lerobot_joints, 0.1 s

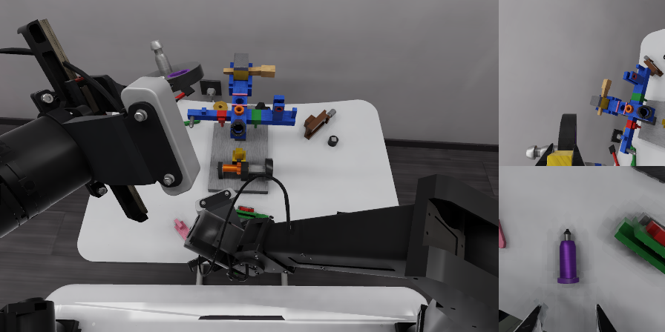R joints 69 109 55 -17 18 40, 183 25 48, 37 18 -91, 43 -90 0, 33. L joints -67 52 69 -33 -31 52, 207 76 459, 78 -57 -28, -50 -28 -82, 13. Camera 0 -1 700, 48 -2 -88, 1 -100 3
{"right_j1.pos": 69.2, "right_j2.pos": 109.4, "right_j3.pos": 54.5, "right_j4.pos": -16.7, "right_j5.pos": 17.8, "right_j6.pos": 40.2, "right_grip.pos": 37, "left_j1.pos": -67.3, "left_j2.pos": 51.8, "left_j3.pos": 69.0, "left_j4.pos": -33.4, "left_j5.pos": -31.3, "left_j6.pos": 52.1, "left_grip.pos": 15}

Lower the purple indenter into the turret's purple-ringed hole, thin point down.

{"right_j1.pos": 69.2, "right_j2.pos": 109.6, "right_j3.pos": 54.6, "right_j4.pos": -15.9, "right_j5.pos": 18.0, "right_j6.pos": 39.8, "right_grip.pos": 38, "left_j1.pos": -57.2, "left_j2.pos": 48.4, "left_j3.pos": 62.8, "left_j4.pos": -27.6, "left_j5.pos": -18.3, "left_j6.pos": 63.1, "left_grip.pos": 0}
